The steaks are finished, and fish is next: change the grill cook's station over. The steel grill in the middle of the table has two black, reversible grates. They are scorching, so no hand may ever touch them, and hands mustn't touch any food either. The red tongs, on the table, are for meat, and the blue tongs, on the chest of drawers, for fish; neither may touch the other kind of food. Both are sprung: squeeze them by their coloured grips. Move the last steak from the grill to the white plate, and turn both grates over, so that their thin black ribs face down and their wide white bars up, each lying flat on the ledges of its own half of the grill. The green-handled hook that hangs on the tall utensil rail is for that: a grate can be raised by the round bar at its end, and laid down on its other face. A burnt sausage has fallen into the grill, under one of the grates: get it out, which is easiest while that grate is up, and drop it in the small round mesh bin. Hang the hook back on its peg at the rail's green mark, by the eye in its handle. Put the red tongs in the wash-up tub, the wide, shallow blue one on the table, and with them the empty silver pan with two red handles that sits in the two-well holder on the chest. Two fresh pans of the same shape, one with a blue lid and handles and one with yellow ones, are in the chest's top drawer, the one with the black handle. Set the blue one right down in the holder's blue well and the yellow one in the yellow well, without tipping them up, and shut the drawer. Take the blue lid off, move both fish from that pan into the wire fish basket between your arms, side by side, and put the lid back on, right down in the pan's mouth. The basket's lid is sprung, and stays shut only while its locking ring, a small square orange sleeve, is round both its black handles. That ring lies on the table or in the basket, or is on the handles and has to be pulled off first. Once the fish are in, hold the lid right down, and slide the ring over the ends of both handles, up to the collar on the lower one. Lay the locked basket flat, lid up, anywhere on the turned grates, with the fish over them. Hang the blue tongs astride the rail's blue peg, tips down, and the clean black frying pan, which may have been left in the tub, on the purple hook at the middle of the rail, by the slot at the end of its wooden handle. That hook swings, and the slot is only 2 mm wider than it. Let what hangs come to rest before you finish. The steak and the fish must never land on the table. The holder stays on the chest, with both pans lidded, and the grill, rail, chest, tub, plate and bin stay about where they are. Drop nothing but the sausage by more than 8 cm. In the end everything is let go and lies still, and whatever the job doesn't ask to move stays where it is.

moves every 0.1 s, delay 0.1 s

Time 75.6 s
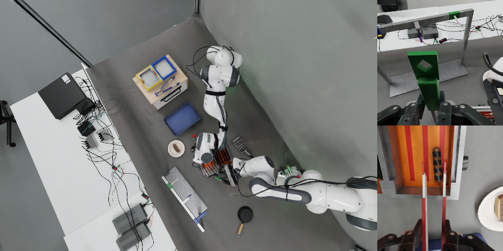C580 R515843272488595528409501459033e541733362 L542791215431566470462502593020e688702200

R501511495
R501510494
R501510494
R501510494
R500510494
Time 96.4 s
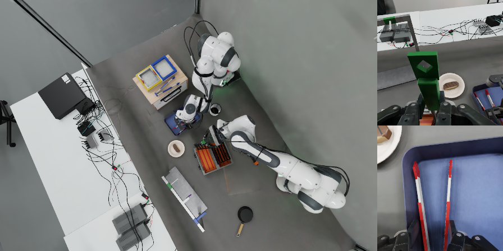C580 R490862314488599489445503584046e535714391 L520791270429563469461502592020e653714213

R500475501 L510497473
R501469503 L513496468
R503460504 L514497469
R505454504 L515498473
R505449505 L514499478
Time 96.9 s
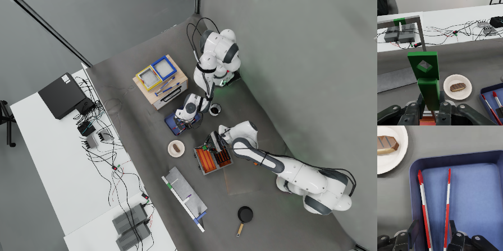C580 R489852313485598489446502584046e539710396 L523790260429563468461502592020e658711209

R505461505 L510500487
R505462506 L509502488
R505462507501498497500 L508503487
R506458508501497497500 L509504485
R504454511501494496482 L510505482
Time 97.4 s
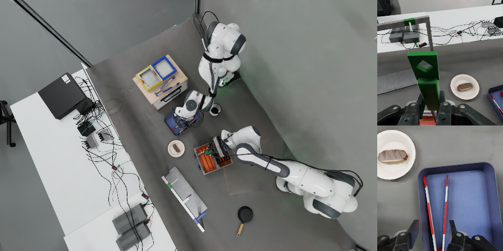C580 R488836314485598490445500584046e547706405 L526790253429563468460502592020e664708207

R503451514502491496482 L511505480
R502456515502490496484 L510505482
R501458519503486496500 L511508480
R500461522503483495500 L512511478
R500467521503483494500 L511511480
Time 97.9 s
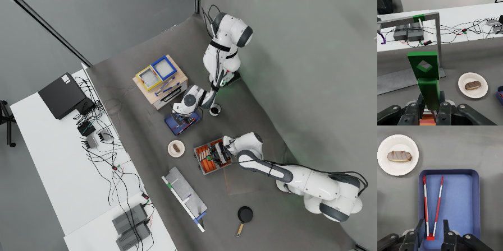C580 R487819320486599493435497576028e555703414 L530793244430564468460503592020e668706205

R498466522503482494500 L510515480
R498465523503481494500 L509517480499502503490
R500468519502482494500 L507516483499502504490
R500466520502481494500 L506519484499503503490
R501464521503480493500 L505521486499503503490
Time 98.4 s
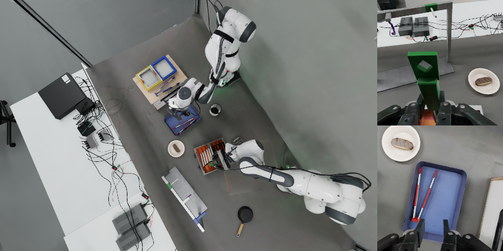C580 R483807329490599497420494560028e559703421 L535801234431565468459502591020e671705203

R502468519502481493500 L503518488499503503490
R498468521502480494500 L501517491499503503490
R495470524501479494500 L499517494499503503490
R495475521501481494500 L496513497499503503490
R490479525501480495500 L495514498499503502490
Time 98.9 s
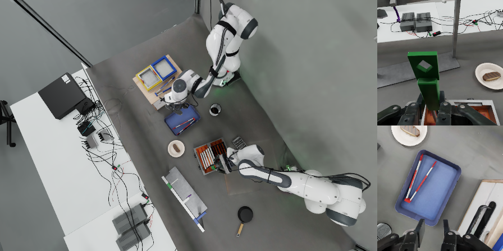C580 R480795339494600501409494540028e562703426 L538810229430564468459502591020e671705202

R486482528500479496500 L493515499499503502490
R485486528500480496500 L491515501499503502490
R482489532500480497500 L490518502499503502490
R479491534500480498500 L489520503499503501490
R477492536500479498500 L488521504500503501490
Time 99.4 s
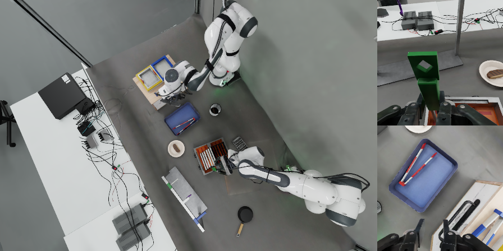C580 R472790351496600501402496520028e563703429 L540814227430564467459502591020e670705202

R475493537500479499500 L488522505
R475493537500478499500 L487522505500503502490
R475493537500478499500 L488522506500503502490
R484494525500484499500 L488517507500503501490
R484493525500484499500 L488516507
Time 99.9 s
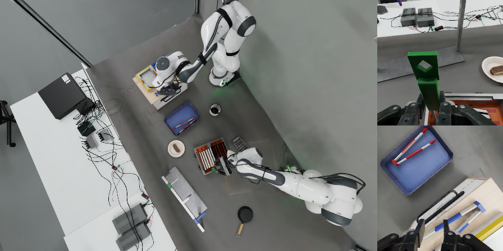C580 R462789365496600500400496498028e562703431 L540821226430564468459502591020e666707202

R482493527501482499500 L487516507499503502490
R477493532501480499500 L486517507499503502490
R482494525500484499500 L486514507499502502490
R481495526500484498500e491500501 L486515507499502502490
R479496527501482498500 L485515507499502502490
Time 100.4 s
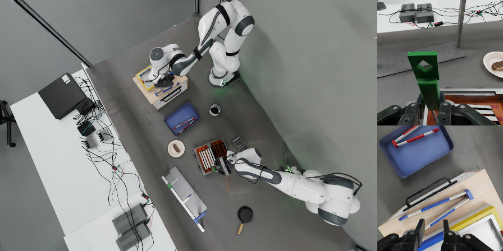C580 R455787376496600499402496481028e561704433 L541826226431565468460502591020e663708202

R475496530501480498500 L484516507499502503490
R480497520500484498500 L484513507498502503490
R478497520501484498500 L483509507498502503490
R475497521501482498500 L483506507498502503490
R471497526502480498500 L483504507498502503490
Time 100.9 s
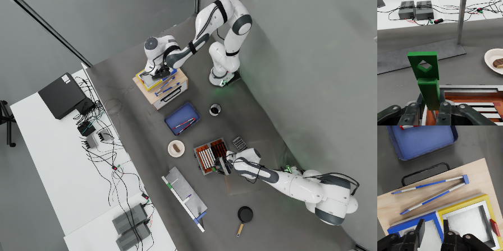C580 R447785388496600498407495464028e559704434 L541829226431565468460501591020e661709202

R476499519502484498500 L484504507498502503490
R475500521502484498500 L484504507498502502490
R473500524502482498500 L484504507498502502490
R472500526502481498500 L484504507498502502490
R475510523501484498500 L484504507498502502490
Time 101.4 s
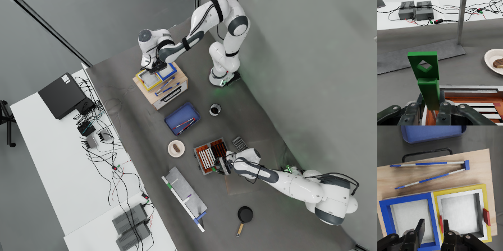C580 R439784399496600498415496447028e555704433 L541829226431565468460501591020e660709202

R479520517501486498500 L484504507498502502490
R486529506501490498500 L487504503499502502490
R489532498500493499500 L493504500
R493532494499495499500 L499503496
R496526493499496499500 L501501494
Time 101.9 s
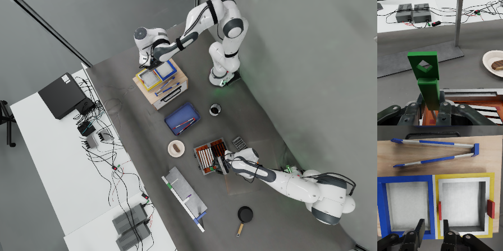C580 R434792405497600500420498440028e551704431 L538831226429563469461502592020e658710202

R498518494498496499500 L503498490
R498510494498496500500 L505498487
R497506494497496500500 L507498486
R498505494497496500500 L507498487
R498505494497496500500 L508497485
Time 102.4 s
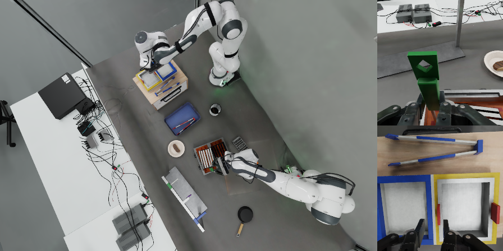C580 R434795405498600501420499440028e550704430 L538831224429563469461502592020e658710202

R498505494497496500500 L509496484
R499505494497497500500 L510495483
R499505495497497499500 L510494482
R499505495497497499500 L510493485
R499505494497497499500 L509491488
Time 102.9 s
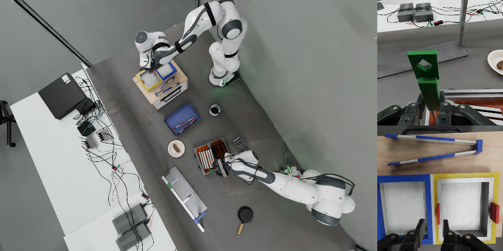C580 R434795405497600501420498440028e550704430 L538832221429563468461502592020e657710201

R499505494497496499500 L509490491
R499505493497496499500 L509490493
R499505493497496499500 L509489493
R499505493497497499500 L509489493
R499505493497497499500 L509489493
R499505493497497499500 L509489493
R499505493497497499500 L509489493
R499505493497497499500 L509490495
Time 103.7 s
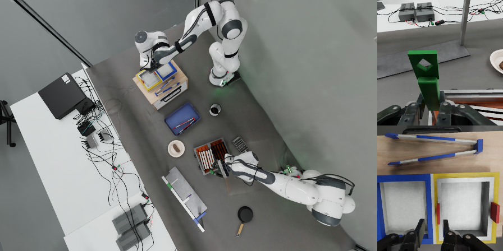C580 R434795405497600501420498439028e550704429 L538832220429563468461502592020e658710201

R499505493497497499500 L508492497
R499505494 L506495497
R499503496 L504499497
R499502496 L503502497
R500501496 L503503497
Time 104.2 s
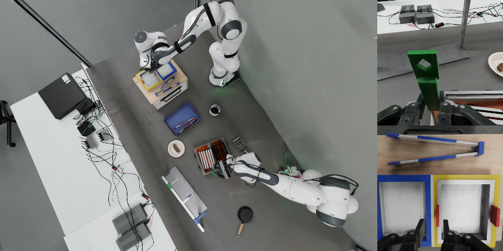C580 R434796404498600499422498438028e549704429 L540829220428563470462501592020e661708200

R500501495 L503503497
R500501495 L503503497
R500501496 L503503497
R500501496 L503503497
R499501497 L503503497
R499500497 L503503497
R499500497 L503503497
R499500498 L503503497
R499500498 L502503497
R499500498 L502503497
R499503498 L502503497
R498506498 L502503497
R498507499 L502503497
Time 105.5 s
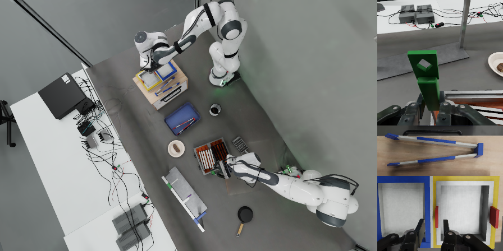C580 R434796404498600498422497438028e549704429 L540829220428563470462501592020e661708200

R498509500 L502503497
R499510500 L502503497
R499509500 L502503497
R499509500 L502503497
R499509500 L502503497
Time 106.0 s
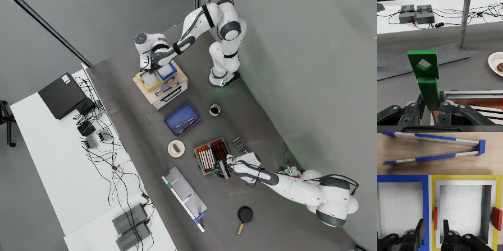C580 R433800404498600499422498438028e548704428 L540829220428563470462501592020e661708200

R499508500 L502503497
R500509500 L502503497
R500509499 L502503497
R500508499 L502503497
R500509499 L502503497
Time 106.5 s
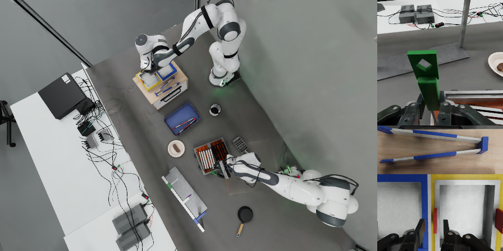C580 R433803404498600499422498438028e547704427 L540829220428563470462501592020e661708200

R500509500 L502503497
R500509500 L502503497
R500509500 L502503497
R500509500 L502503497
R500508500 L502503497
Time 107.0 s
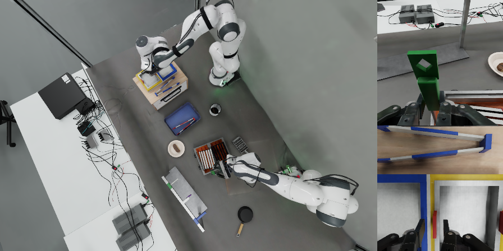C580 R433806404498600499422498438028e547704427 L540829220428563470462501592020e661708200

R500506500 L502503497
R499504500 L502503497
R499502499 L502503497
L502503497
L502503497
